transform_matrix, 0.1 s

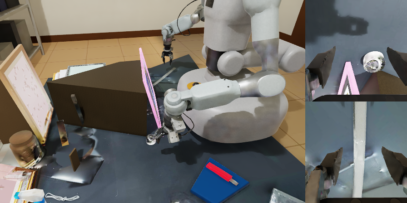R 67 -726 106, -5 -6 -100, -75 66 0, 56. L 327 198 80, 4 -29 -96, 99 11 0, 74. Camera 548 946 818, -17 -82 -54, -98 20 0
right matrix: -0.659 -0.750 -0.049 0.067 -0.748 0.661 -0.055 -0.726 0.074 0.000 -0.997 0.106; gripper: 0.056
left matrix: -0.107 0.994 0.036 0.327 0.951 0.112 -0.287 0.198 -0.289 0.004 -0.957 0.080; gripper: 0.074

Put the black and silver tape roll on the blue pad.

right matrix: -0.659 -0.750 -0.048 0.068 -0.748 0.661 -0.054 -0.726 0.072 0.000 -0.997 0.107
left matrix: 0.025 1.000 -0.012 0.349 0.958 -0.028 -0.286 0.178 -0.287 -0.004 -0.958 0.073; gripper: 0.078
